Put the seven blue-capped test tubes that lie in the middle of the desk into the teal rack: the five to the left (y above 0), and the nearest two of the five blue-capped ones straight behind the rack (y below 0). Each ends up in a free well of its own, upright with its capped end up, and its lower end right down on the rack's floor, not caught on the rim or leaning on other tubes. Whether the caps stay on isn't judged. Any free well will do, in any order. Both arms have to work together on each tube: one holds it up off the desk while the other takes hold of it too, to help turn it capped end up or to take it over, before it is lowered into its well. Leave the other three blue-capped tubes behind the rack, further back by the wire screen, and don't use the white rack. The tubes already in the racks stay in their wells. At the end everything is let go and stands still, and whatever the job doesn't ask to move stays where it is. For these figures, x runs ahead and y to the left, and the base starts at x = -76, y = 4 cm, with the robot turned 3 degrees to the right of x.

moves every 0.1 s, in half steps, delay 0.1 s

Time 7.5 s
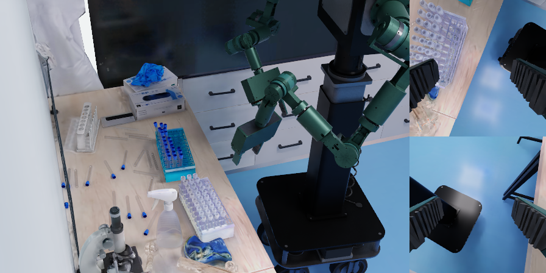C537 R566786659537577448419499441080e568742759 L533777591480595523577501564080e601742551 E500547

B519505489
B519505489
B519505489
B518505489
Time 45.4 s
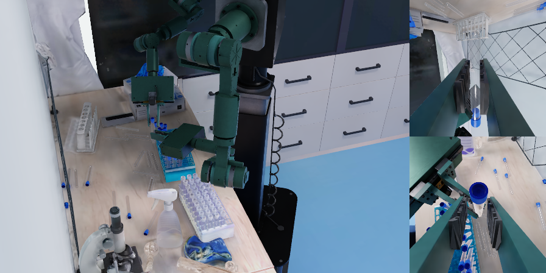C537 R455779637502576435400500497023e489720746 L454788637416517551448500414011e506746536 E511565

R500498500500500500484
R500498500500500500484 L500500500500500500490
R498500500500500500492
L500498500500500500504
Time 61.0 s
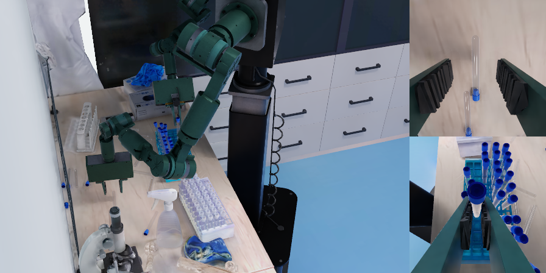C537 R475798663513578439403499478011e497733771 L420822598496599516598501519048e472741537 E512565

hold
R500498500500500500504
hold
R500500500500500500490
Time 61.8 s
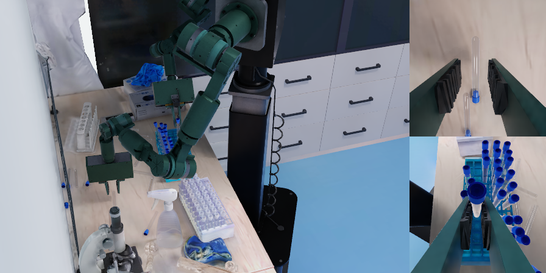C537 R475800663514578439403499477011e498733770 L420824599496599516598500519028e472741538 E512565

R500540500 L498530504
R500548498 L500534502502500498500
R502544498 L500528500
R502536498 L500520500
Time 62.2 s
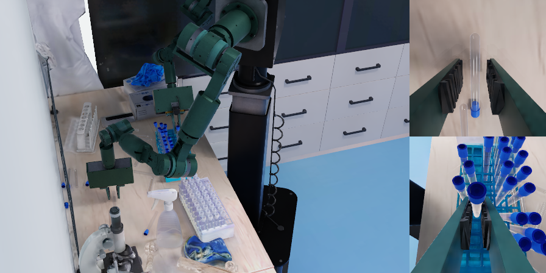C537 R474809663513578439403498476011e500735768 L420830599497599517598500520025e473742540 E512565

R500524500 L500512502
R500512500 L500508500
R500504498
hold
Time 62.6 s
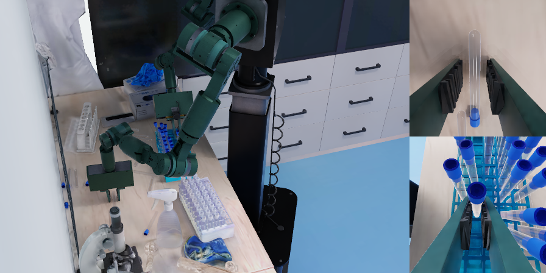C537 R474813663514578439403498476011e501736766 L420833599497598517598499520025e473742541 E512565

hold
hold
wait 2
R500500500500500500514 L500500502500500500482
R500500502500500500512 L500500500500500500482
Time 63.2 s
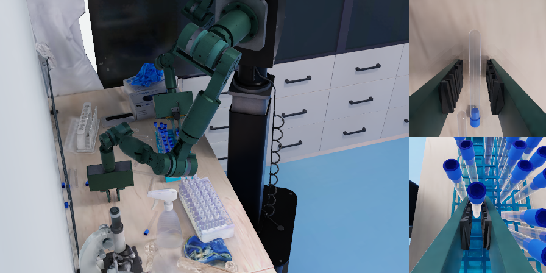C537 R475813663514578439403498476013e501736766 L419833599497598517598500520021e473742541 E512565

R500500500500500500507 L502500500500500500490
hold
hold
hold
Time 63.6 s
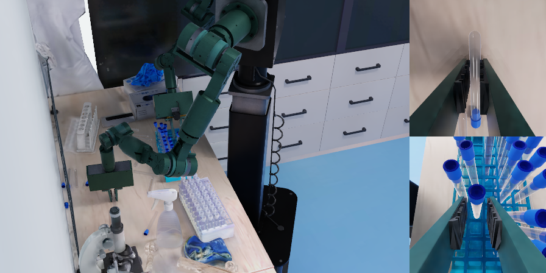C537 R475813663514578439403498476023e501736766 L419833599497598517598500520011e473742541 E512565

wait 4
R498498504 L500484500
R498494508 L500470500
R498488514 L502444506502522512490
R494484522 L506422510505544526490
R494468522 L512428514505552534504
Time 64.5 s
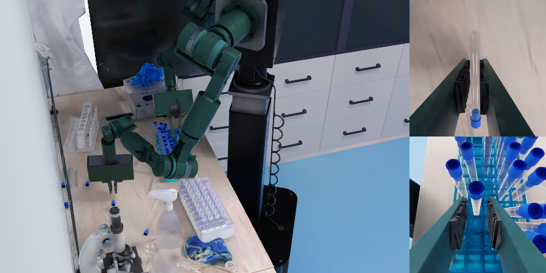C537 R474812665513578439403498476023e501735768 L420823602492598520600506507011e474741537 E512565

R496452518 L516438520503556538500
R494446510 L521446524501558540490
R496442500500504500500 L523454526499556542490
R490444488500506500500 L527460527495554544504
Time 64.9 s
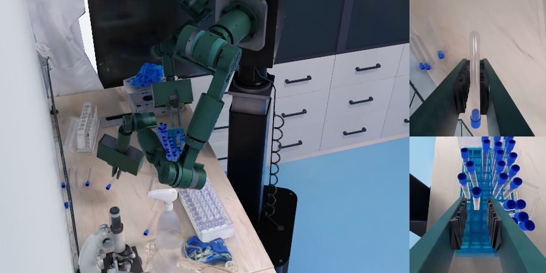C537 R473801668513578438403499478023e498734774 L423809607474592529587535466011e479738525 E512565

R482448480500506500500 L531464529493552546500
R473454473500508500500 L531468531491550548490
R473458465500508502500e489490468 L531472531487548552490
R471460461498508500500e491490462 L533474531485546554504
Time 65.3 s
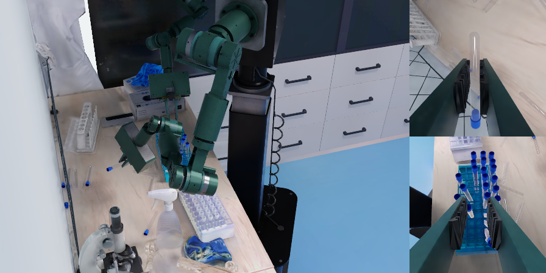C537 R469791663510578438401499483023e495731772 L429802613455581537549557435011e486736519 E512565

R469462459498508500500 L535476531483542554500
R469462459500510500500 L537478533481538556490
R469462461500510500500 L537478535479536558490
R469464461498508500500 L537478537477532559504
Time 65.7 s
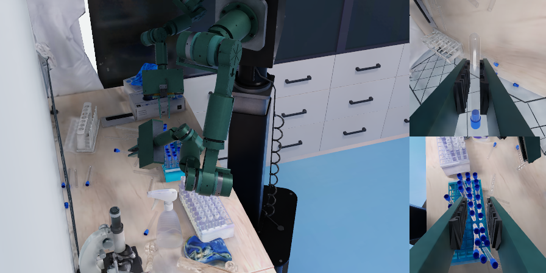C537 R463782654505577437401499490023e492728764 L436796620436563544500557418011e496737519 E512565

R471464461498506500500 L539480537475530561500
R475468467500506500500 L543478539473524563490
R477472471 L545478541473520563490
R483478476500502500500 L543478541475516557504
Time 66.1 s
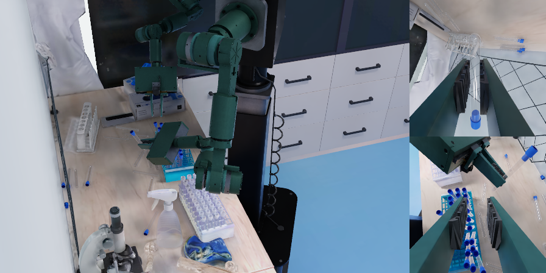C537 R457775647502577436400499495023e489723756 L445792629422539549460530413011e502741525 E512565

R488482480498504500500 L543480539477510553500
R492490488 L531484531485506536490
R494494492 L520488522490502522490
R498496496 L508494510496500510504
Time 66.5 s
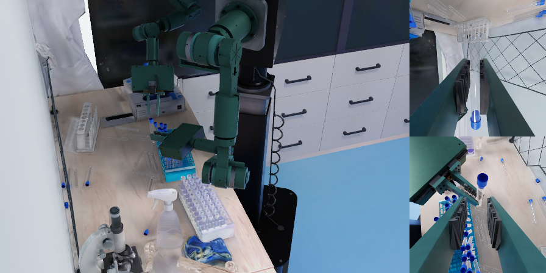C537 R454772643501577436400499497023e488721753 L453789636416519551449502414011e506745535 E512565

hold
L500500500500500500490
hold
L500500500500500500504
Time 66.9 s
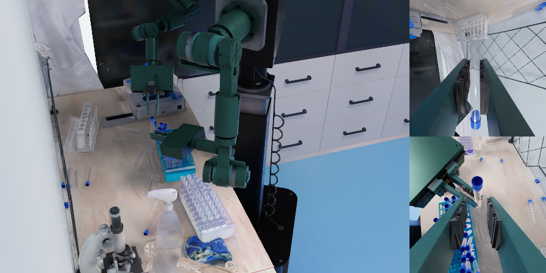C537 R454772643501576436400499497023e487721752 L453788636415517550449499414011e507746536 E512565

R500504494
R502510490 L500500500500500500490
R504520480500500498500
R503530470500500496500 L500500500500500500504
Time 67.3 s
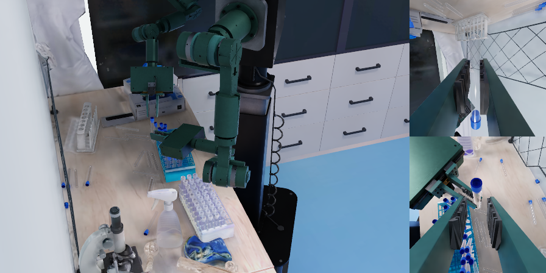C537 R454774641501577436400499497023e488720750 L453788636415517550449499414011e507746536 E512565

R503524474
R502516480 L500498500500500500490
R502510490
L500500500500500500504
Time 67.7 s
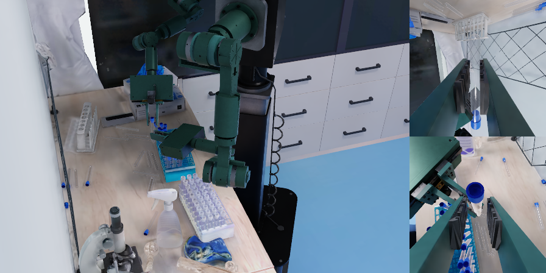C537 R454778637502577436400501497023e489719745 L453788636415517550449499414011e507746536 E512565

hold
L500500500500500500490
R500498500500500500484
R500500500500500500484 L500500500500500500504
